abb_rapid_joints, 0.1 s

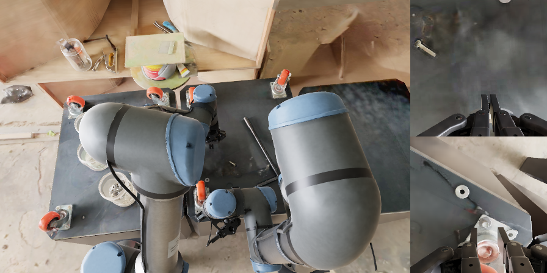R joints 1 -106 -160 0 82 240, 163 -7 56, 13 8 -99, -50 86 1, 25. L joints -109 -124 -113 -44 83 166, 428 -40 43, -20 -6 -98, 7 99 -7, 4. Camera -16 11 1074, 43 -3 -90, -10 -100 -2
T_ROB_R: MoveAbsJ [1.3,-105.6,-159.5,-0.3,82.4,239.8], vmax, fine, tool0;
T_ROB_R: g_MoveTo 24.7;
T_ROB_L: MoveAbsJ [-109.0,-123.6,-112.6,-43.8,82.8,165.6], vmax, fine, tool0;
T_ROB_L: g_MoveTo 4.4;

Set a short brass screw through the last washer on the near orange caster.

T_ROB_R: MoveAbsJ [1.8,-99.4,-159.6,-6.4,82.4,240.3], vmax, fine, tool0;
T_ROB_R: g_MoveTo 24.5;
T_ROB_L: MoveAbsJ [-108.9,-123.5,-112.6,-44.0,83.0,192.6], vmax, fine, tool0;
T_ROB_L: g_MoveTo 0.0;
